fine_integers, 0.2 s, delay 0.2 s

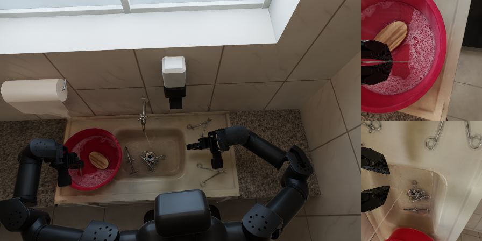R 414 -74 119, 12 56 -82, -14 83 55, 25. L 361 504 121, 0 0 -100, -17 99 -1, 2. Camera 70 -10 1346, 38 -2 -92, -8 -100 -1
41414,-7405,11906,-1466,28528,8709,2486,36052,50429,12055,-2650,31294,-78,247

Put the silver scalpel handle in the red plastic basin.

41394,-7379,11886,-1460,28526,8728,2588,36142,51206,6343,-2725,31317,-59,0
